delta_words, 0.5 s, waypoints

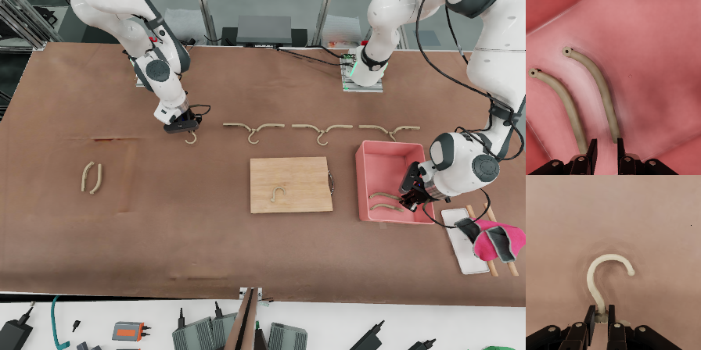R -315 891 514, -1 100 1, -98 -1 -19, 17. L 568 888 194, 0 100 0, 54 0 84, 25. Camera 932, 0 95 32, 100 0 0

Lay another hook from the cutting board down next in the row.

R left 30 down 11 away 19 tipnear 1 cw 2 tipright 1 close 17 L right 0 tipaway 0 open 1
